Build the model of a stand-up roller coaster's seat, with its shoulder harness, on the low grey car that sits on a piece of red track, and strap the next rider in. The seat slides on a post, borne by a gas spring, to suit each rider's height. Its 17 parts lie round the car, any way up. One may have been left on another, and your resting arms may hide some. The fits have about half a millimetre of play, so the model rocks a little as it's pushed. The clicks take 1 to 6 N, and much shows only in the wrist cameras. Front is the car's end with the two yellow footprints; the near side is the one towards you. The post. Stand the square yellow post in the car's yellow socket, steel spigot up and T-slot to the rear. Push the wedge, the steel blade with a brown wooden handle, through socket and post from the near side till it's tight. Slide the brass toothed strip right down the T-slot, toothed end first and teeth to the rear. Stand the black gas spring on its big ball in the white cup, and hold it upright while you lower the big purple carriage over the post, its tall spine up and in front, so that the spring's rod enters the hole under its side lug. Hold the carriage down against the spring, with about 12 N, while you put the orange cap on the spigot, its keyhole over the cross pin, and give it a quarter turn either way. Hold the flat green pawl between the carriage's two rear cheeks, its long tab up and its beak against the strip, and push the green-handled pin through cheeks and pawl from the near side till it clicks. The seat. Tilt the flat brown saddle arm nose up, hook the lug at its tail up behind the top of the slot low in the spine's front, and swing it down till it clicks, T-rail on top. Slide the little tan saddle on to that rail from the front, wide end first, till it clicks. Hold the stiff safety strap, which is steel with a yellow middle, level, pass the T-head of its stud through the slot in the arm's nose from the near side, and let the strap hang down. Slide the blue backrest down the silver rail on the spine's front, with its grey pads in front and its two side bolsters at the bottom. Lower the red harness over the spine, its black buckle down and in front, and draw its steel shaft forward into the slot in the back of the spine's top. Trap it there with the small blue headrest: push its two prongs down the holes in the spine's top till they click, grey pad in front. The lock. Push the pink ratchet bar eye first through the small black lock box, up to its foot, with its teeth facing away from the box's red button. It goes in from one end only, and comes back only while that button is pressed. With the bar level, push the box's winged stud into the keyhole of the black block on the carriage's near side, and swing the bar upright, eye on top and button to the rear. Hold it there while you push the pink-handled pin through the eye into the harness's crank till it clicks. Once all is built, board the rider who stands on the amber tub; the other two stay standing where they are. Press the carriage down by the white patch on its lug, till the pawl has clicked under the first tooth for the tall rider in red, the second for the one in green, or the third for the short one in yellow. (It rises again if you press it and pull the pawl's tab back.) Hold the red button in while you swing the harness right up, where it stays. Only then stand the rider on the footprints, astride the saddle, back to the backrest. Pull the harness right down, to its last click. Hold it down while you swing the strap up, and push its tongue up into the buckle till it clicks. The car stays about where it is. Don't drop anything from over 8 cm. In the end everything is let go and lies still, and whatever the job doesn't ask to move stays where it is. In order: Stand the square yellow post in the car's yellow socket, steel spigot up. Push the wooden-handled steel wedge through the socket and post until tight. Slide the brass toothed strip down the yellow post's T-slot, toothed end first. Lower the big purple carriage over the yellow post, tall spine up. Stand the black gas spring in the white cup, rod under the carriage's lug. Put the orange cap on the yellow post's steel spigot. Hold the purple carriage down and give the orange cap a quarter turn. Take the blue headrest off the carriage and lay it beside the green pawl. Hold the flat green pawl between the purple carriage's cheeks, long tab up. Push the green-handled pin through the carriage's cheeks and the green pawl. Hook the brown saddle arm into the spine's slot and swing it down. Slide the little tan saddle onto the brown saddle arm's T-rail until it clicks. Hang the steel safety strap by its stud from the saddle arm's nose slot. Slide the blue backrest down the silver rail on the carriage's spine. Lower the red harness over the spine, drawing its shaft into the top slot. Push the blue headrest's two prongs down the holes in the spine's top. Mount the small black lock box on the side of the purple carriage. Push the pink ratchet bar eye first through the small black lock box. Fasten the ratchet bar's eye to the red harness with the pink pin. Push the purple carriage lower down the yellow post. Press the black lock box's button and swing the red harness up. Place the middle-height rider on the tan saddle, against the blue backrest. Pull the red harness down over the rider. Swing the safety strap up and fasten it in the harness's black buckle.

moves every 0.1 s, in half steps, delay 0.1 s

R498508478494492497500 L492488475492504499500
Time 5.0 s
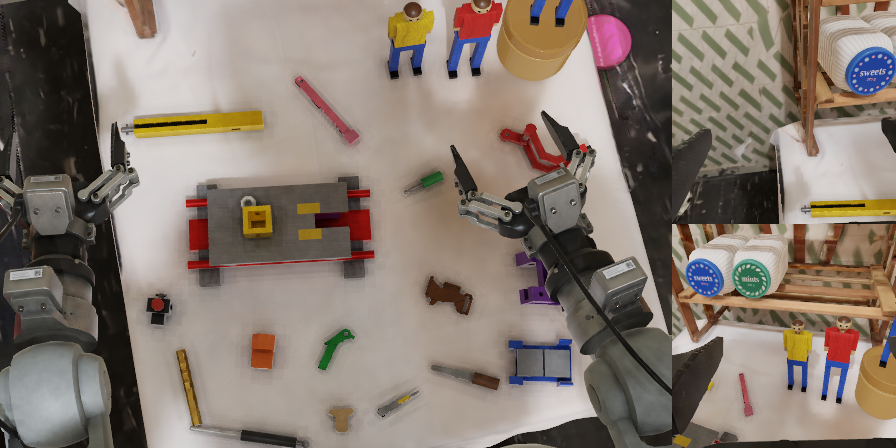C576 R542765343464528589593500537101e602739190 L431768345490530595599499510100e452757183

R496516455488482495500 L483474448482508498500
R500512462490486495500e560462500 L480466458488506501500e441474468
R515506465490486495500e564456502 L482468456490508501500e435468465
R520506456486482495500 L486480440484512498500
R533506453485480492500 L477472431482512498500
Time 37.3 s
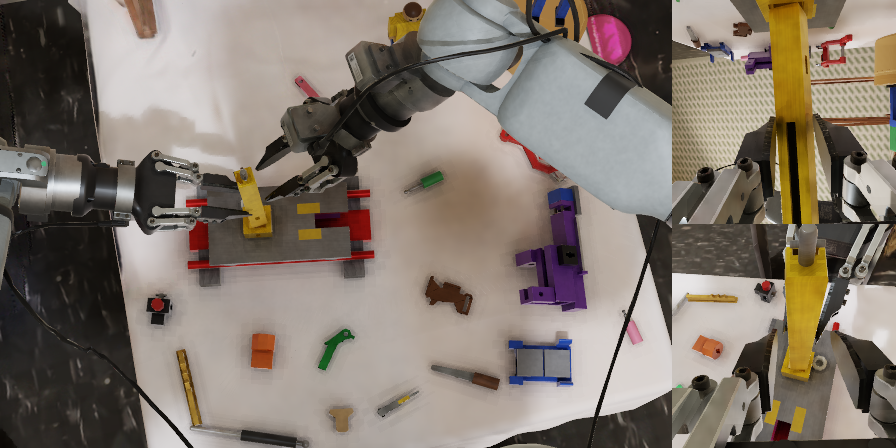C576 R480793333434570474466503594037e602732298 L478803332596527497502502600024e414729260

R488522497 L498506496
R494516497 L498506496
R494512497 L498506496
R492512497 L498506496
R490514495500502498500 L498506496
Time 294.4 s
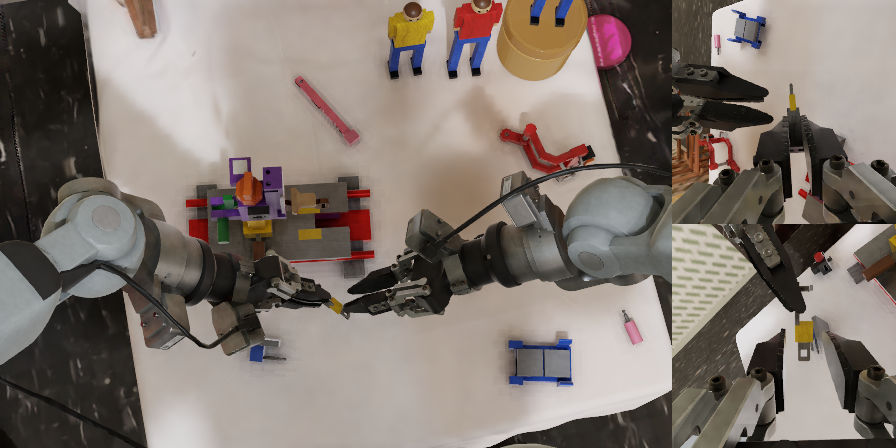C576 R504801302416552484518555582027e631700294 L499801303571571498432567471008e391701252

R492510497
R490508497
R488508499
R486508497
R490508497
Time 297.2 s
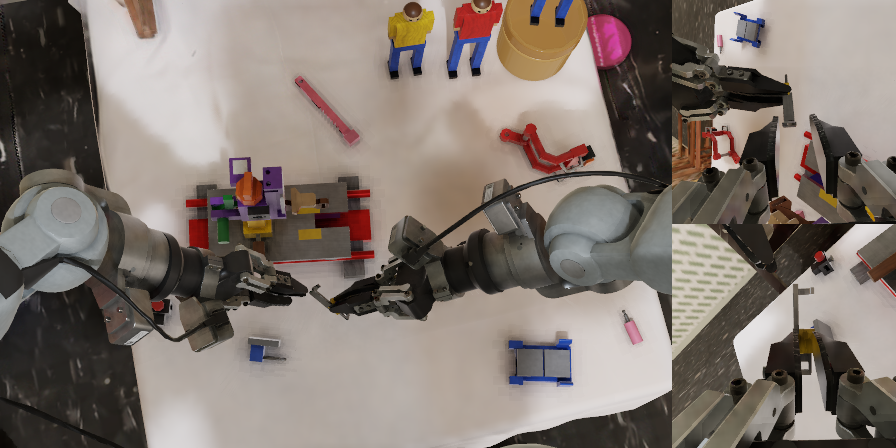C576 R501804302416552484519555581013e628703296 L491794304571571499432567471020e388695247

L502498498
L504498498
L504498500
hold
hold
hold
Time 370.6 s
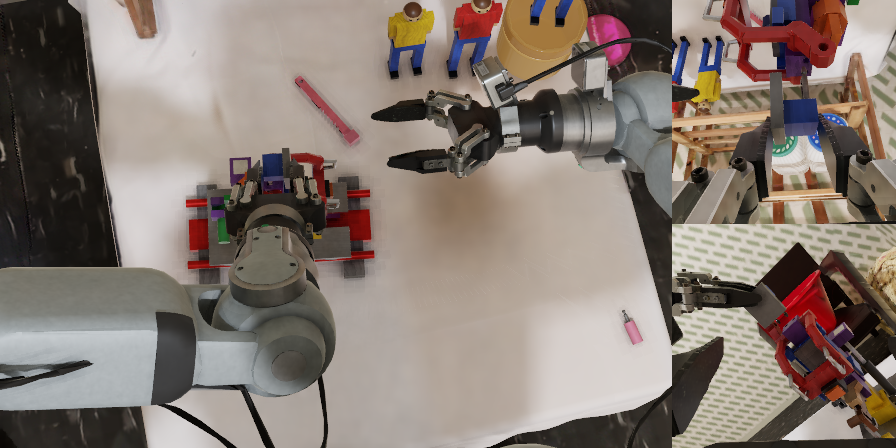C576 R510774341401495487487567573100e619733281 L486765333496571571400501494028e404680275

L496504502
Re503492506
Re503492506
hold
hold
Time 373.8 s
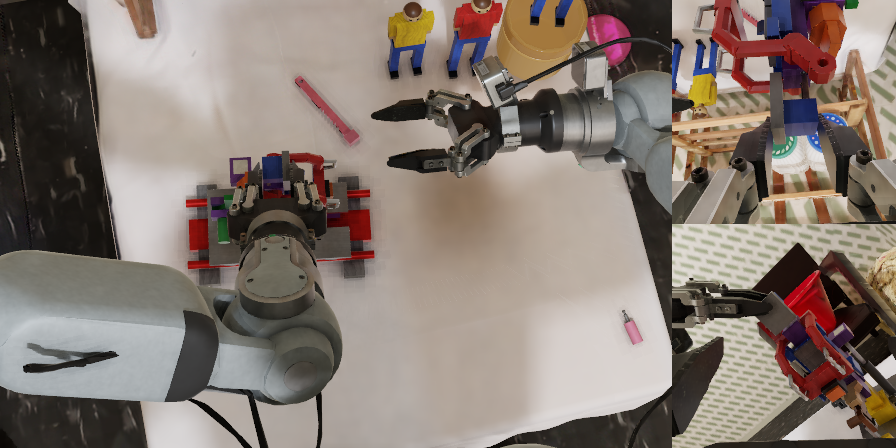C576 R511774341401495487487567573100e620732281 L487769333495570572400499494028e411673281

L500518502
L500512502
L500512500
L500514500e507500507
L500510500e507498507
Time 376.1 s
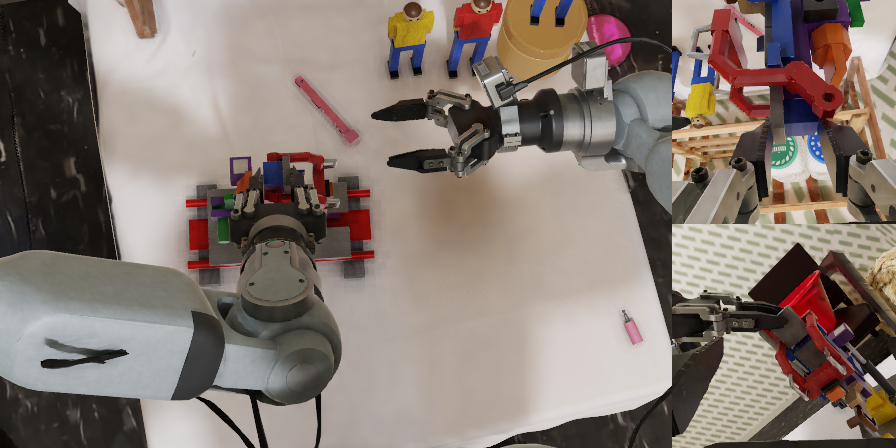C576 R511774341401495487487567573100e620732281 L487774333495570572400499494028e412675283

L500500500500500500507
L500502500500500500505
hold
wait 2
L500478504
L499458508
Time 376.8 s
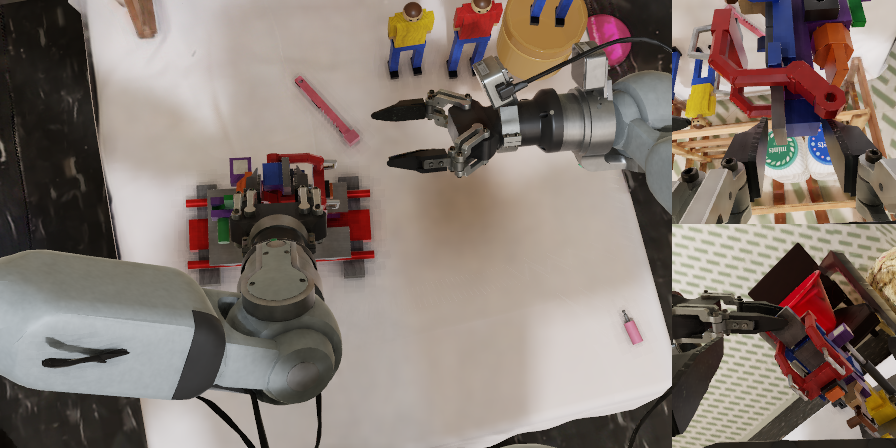C576 R511774341401495487487567573100e620732281 L486773333495570571400499494034e412673282

L503444512
L501446510
L501466506
L500486502e502484500
Le504490502
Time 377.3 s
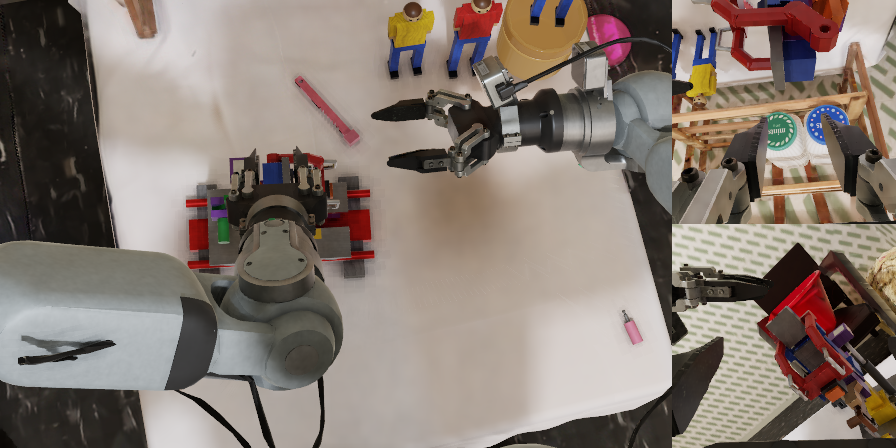C576 R511774341401495487487567573100e620732281 L487764335495570572400499493034e410668281

hold
hold
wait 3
L478500480496504498500
L456500461492508495500
L461500470494504497500
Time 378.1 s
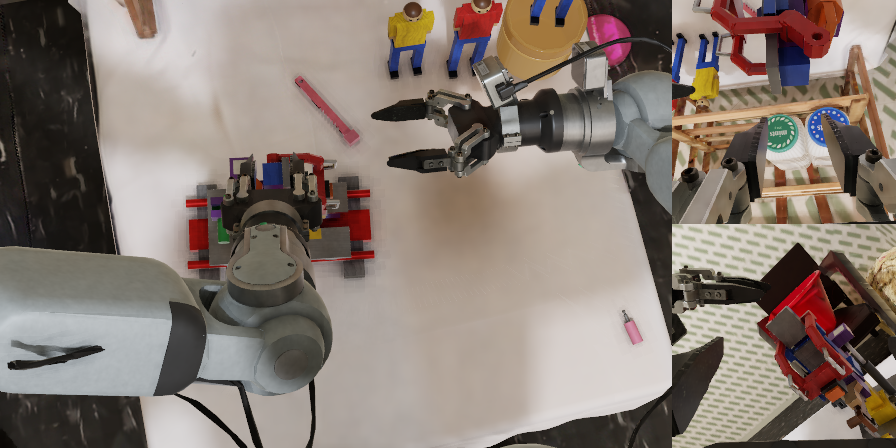C576 R511774341401495487487567573100e620732281 L483764331498572570400501497034e406666276

L465510468492504497500
L460522460490508495500
L444526456490506497500
L450532455490506497500
L454538457488506495500
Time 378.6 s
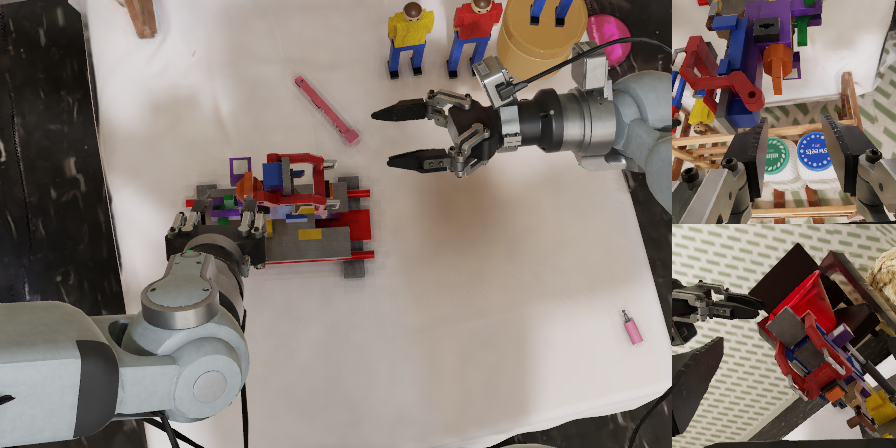C576 R511774341401495487487567573100e620732281 L473769323505576564400505503034e393665261

L452542459488504495500
L453546463488504499500
L455552463486504501500
L455552469488502503500
L454554473488502503500
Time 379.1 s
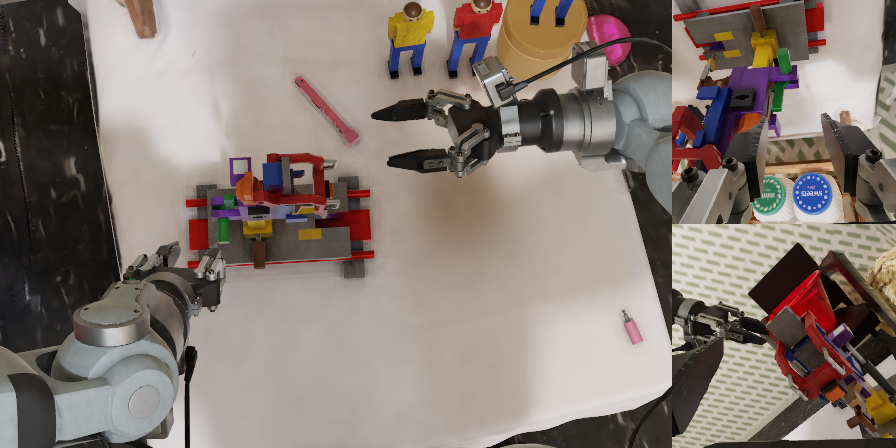C576 R511774341401495487487567573100e620732281 L463780313510583555400507506034e386666248

L461560472486504501500
L458562474486502501500
L460564476488500503500e495524491
L462568476487502505500e498528500
L468568477485502505500
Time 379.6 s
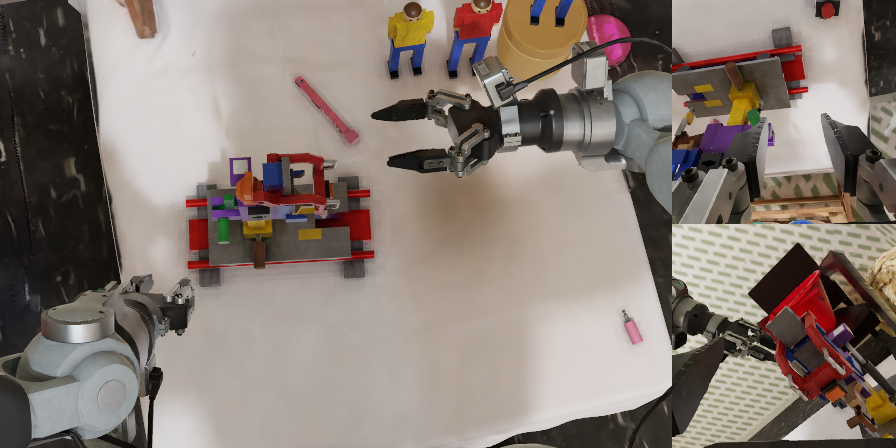C576 R511774341401495487487567573100e620732281 L456795306511589545401508509034e385669246

L470568483485500507500
L471572485487500507500
L473570485487500507500
L475570485487500507500
L481564490487500507500
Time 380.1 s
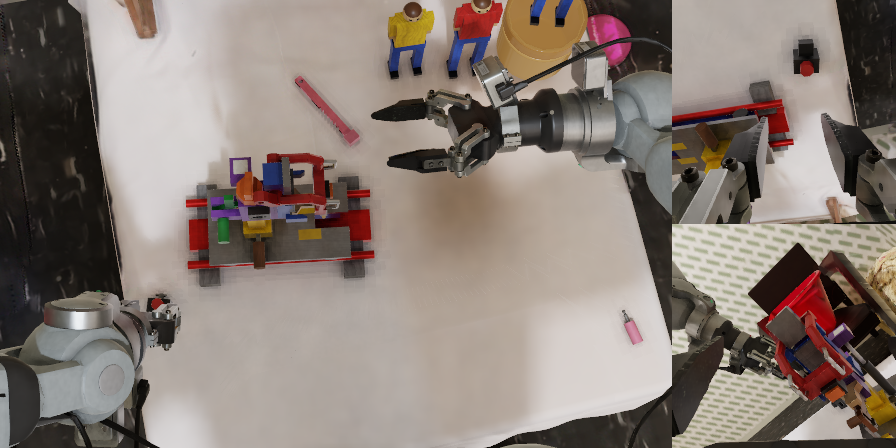C576 R511774341401495487487567573100e620732281 L450811303507593535400504509034e387675252

L483558492489500505500
L488546499493500505500e509532515
L490530497496498504500e503524506
L494524499496500502500
L494522499
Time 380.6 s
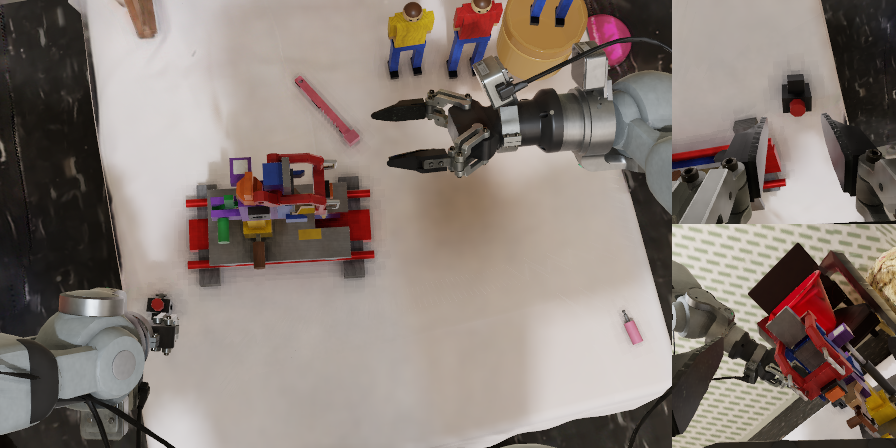C576 R511774341401495487487567573100e620732281 L448821301504596529400501509034e390680257

L492522499496500504500
L494520497
L496518502
L494518499496500502500
L496518502
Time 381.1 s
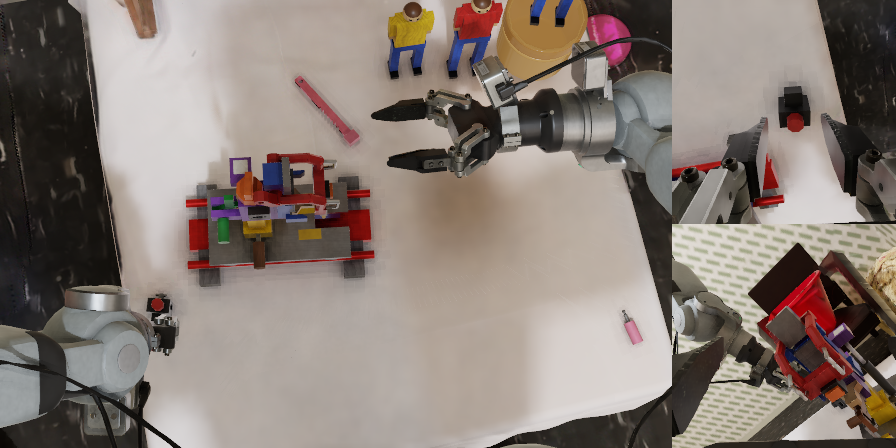C576 R511774341401495487487567573100e620732281 L447825301502596526400500509034e392683259

L496514504
L496508500
L496504500
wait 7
L502522504
L501544508500498500500
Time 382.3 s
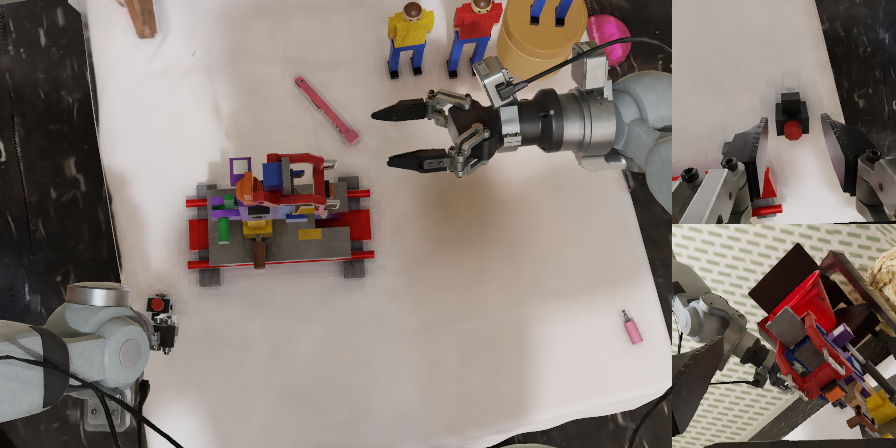C576 R511774341401495487487567573100e620732281 L447828301502597526400500509034e393685261

L501546510
L499540510
L499528508
L499520506
L500510504500498500466
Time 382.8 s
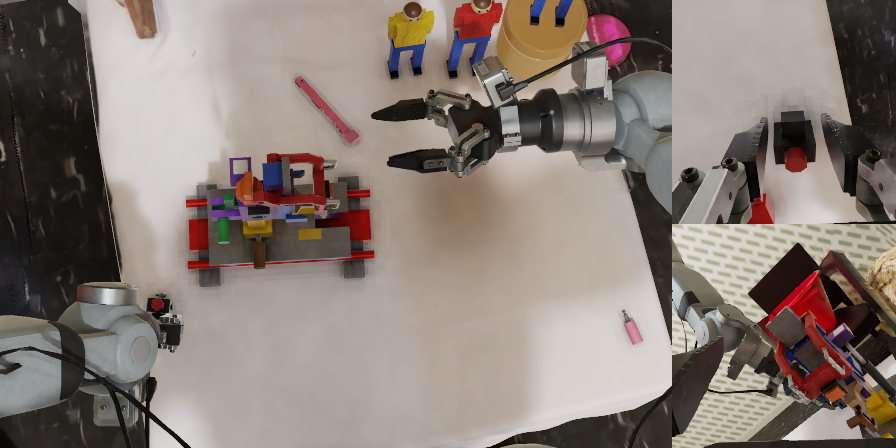C576 R511774341401495487487567573100e620732281 L447837303502597525400500508034e396690264

L502502504500500500467
L502500502500500500477
L502500502500500500486
L500500502500500500486
L500498500500500500486
L500478500
L502456500
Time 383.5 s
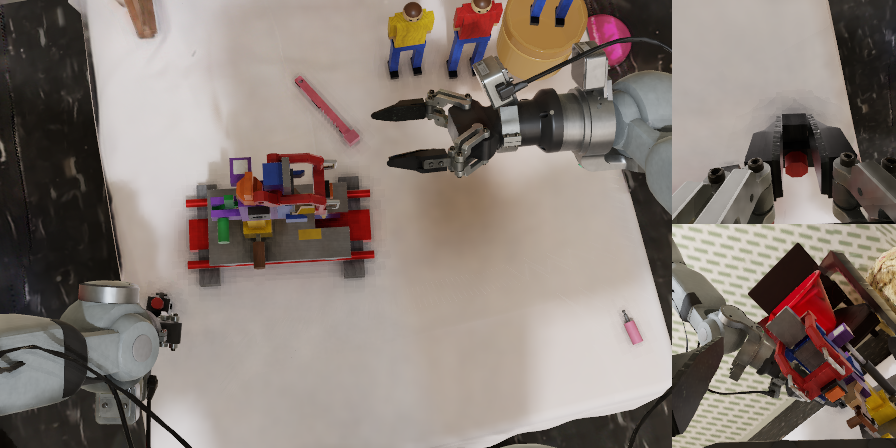C576 R511774341401495487487567573100e620732281 L447837303502597525400500508016e396690264

L502446502
L504448500
L502470500
L502488498e493498489
Le495504491
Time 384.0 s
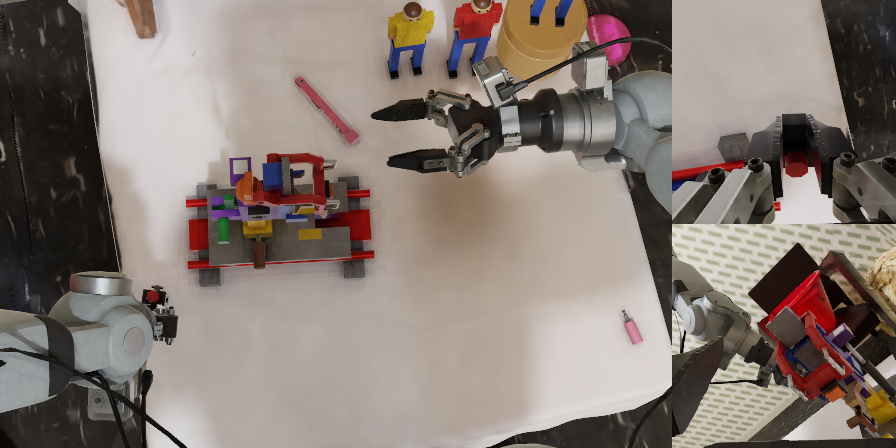C576 R511774341401495487487567573100e620732281 L447828304502597526400500508016e393685262

hold
hold
hold
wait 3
R507518507501504490487
R517534514504510478487
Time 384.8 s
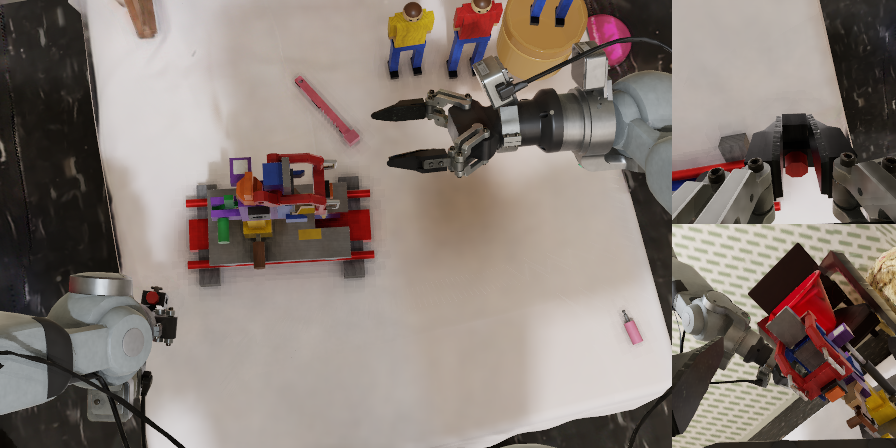C576 R511775342401498489490567574098e621731281 L447828303502597526400500508016e393685261

R523546514505512468478
R519552510506512464485
R511554509508510465478
R507556507506510464485
R501556506505512466478
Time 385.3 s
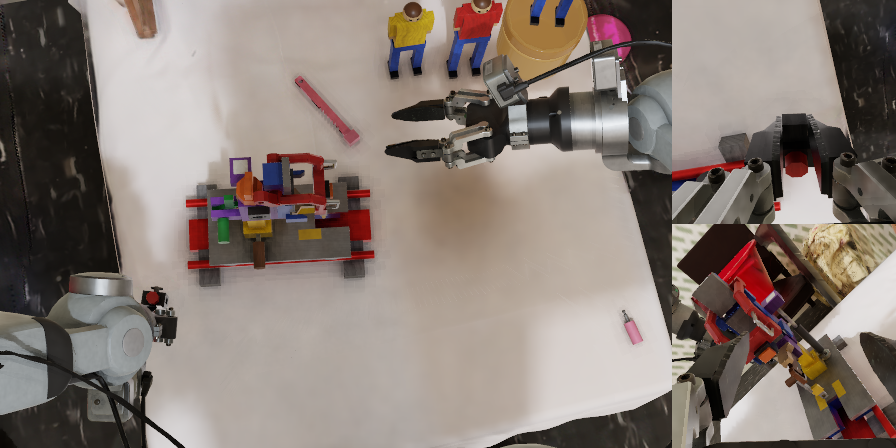C576 R516789348404530502520561577065e629725278 L447828303502597526400500508016e393685261

R497556506507512467485
R491558505506510464478
R487556505506510464484
R485554509508512465486e492514495
R483552510507512467494e484520498
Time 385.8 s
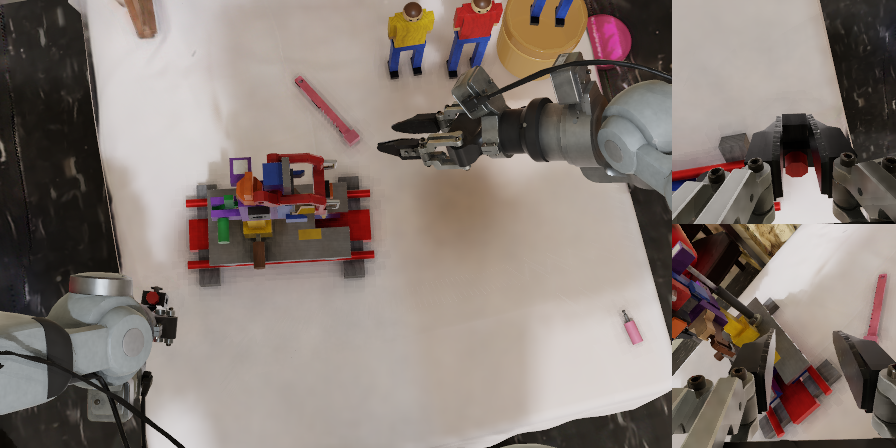C576 R516805352421559516548544576037e630724278 L447828303502597526400500508016e393685261

R479550510505512468500
R481552512505512466500
R477550514508512465500
R477546514507510467500
R481526504504504482500e473508526
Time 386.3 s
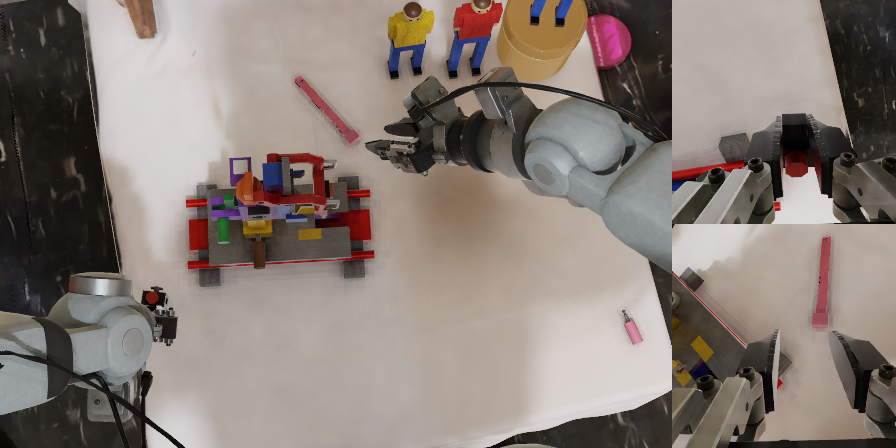C576 R513819356446579528568521571035e623730280 L447828303502597526400500508016e393685261

R487524507504504484500e477500530
R497530514504508480500
R485528507502506482500
R488524503501504486500
R495512506501502492500e487486529
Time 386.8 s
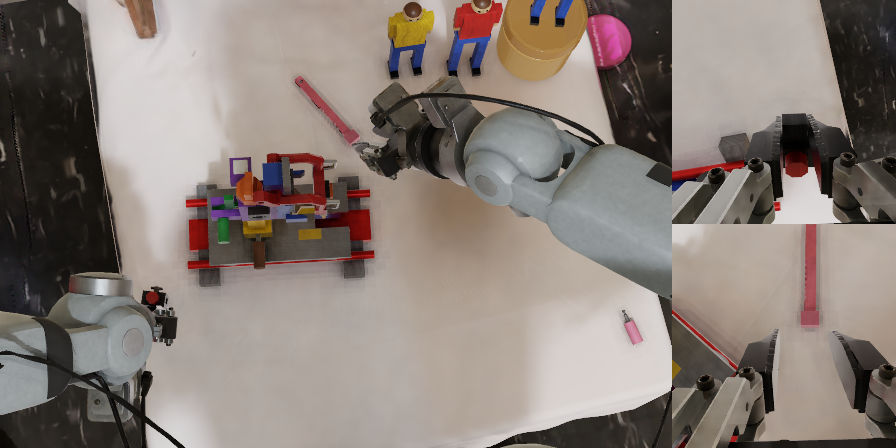C576 R511826358459585533573509567035e616733285 L447828303502597526400500508016e393685261

R498510504501502492500e493478533
R501512510503502490500
R493514505503502492500
R494516501501502492500
R496514504501504490500e481486530
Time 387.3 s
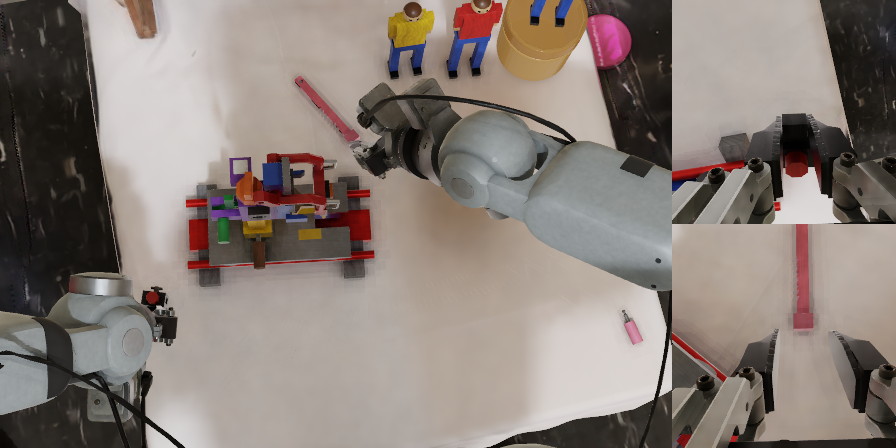C576 R510829360466587535575503566035e612732290 L447828303502597526400500508016e393685261

R498510504501502492500e486478537
R498502504
hold
hold
hold
